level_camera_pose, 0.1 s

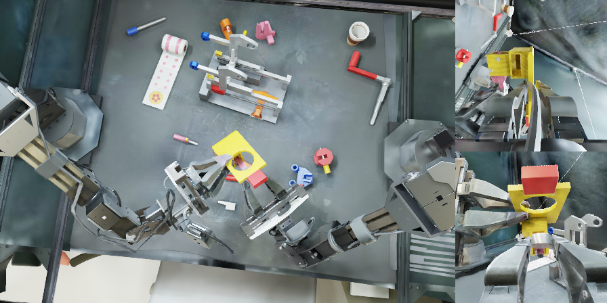R 47 719 89, -55 -37 75, 80 0 59, 22. L 4 681 109, 82 2 56, -24 -89 38, 7. Camera 919, 1 98 19, 100 -1 0
R512680272445463575580500559022 L501670277582502556476411538007

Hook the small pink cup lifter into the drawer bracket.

R512680272447456573581500559018 L501670277582502556476411538000
